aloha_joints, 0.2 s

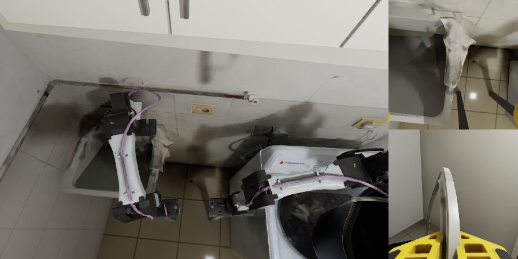R joints -82 87 101 -9 67 -9, -102 -558 515, -86 -50 3, -50 86 8, 8. L joints 13 78 97 -84 6 11, 274 223 305, 44 0 -90, 1 -100 1, 94. Camera -96 20 988, 47 -2 -88, -2 -100 2
[0.233, 1.359, 1.698, -1.464, 0.099, 0.191, 1.00, -1.436, 1.514, 1.756, -0.161, 1.173, -0.149, 0.08]

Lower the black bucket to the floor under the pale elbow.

[0.233, 1.359, 1.698, -1.464, 0.099, 0.191, 1.00, -1.435, 1.513, 1.745, -0.101, 1.078, -0.139, 0.00]
